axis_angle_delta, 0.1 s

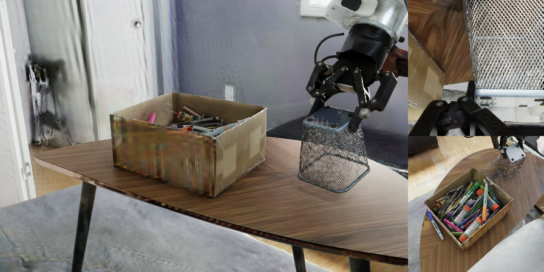R 436 27 124, 12 60 -79, -98 22 2, 72. Camera 179 780 381, 53 -78 -35, -83 -56 0

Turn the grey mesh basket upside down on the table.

position: -0.1 -0.3 -1.1; rotation: 0.95 -0.30 -0.04 11.0; gripper: 3.3
